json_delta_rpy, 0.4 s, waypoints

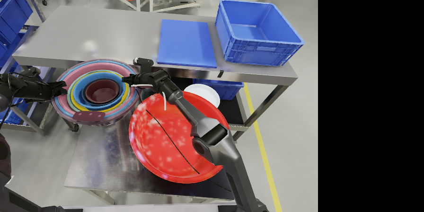R 527 83 158, 62 44 -65, -27 90 35, 38. L 443 396 158, 57 -15 -81, -26 90 -35, 37. Camera -14 8 701, 60 -4 -80, -1 -100 4

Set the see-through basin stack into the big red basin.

{"right": {"position": {"x": 1.6, "y": 0.6, "z": 5.2}, "rotation": {"roll": 0.0, "pitch": -1.2, "yaw": 0.5}, "grip": 0.00}, "left": {"position": {"x": 1.7, "y": -0.9, "z": 0.9}, "rotation": {"roll": 0.0, "pitch": -0.5, "yaw": -0.5}, "grip": 0.00}}
